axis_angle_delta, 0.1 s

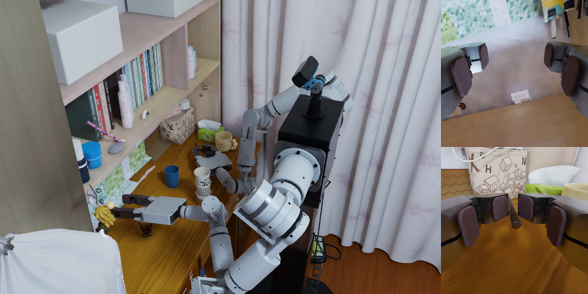R 648 -440 64, 68 -72 -14, -72 -69 -1, 16. L 697 252 202, 98 8 -15, -4 96 27, 101. Base. Camera -194 1272 1369, 32 -76 -56, -92 -39 0

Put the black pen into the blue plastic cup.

right position: -0.5 0.8 0.8; rotation: 0.35 0.93 0.09 1.9; gripper: 1.6
left position: 0.0 0.0 0.0; gripper: 10.1
base: 0.0 0.0 0.0
